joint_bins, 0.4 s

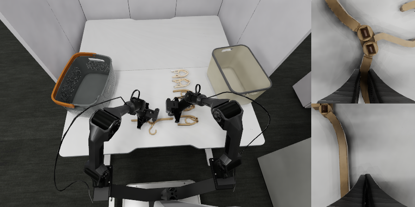R joints 22 119 -65 40 37 -93, 330 -74 23, 2 45 -89, 100 -9 -3, 0. L joints -33 117 -67 -7 41 80, 302 81 17, 2 -11 -99, -94 35 -5, 10. Camera -117 46 993, 48 -3 -88, -6 -100 0

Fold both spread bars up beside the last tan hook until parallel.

131 122 145 143 115 120 0 130 128 125 131 129 113 0
